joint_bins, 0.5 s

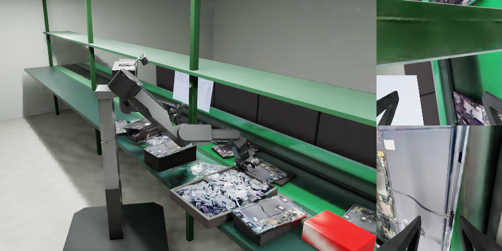R joints -49 16 31 -42 -96 -55 27, 623 -261 30, 41 12 -90, -82 -38 -42, 47. L joints -5 -40 -25 126 -39 -25 -45, 365 229 170, 92 0 -39, -39 -3 -92, 99. Camera 95 -1756 842, 13 93 -34, 99 -13 0

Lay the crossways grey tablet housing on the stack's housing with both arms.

127 124 124 141 127 144 125 123 128 128 128 128 128 128 128 253
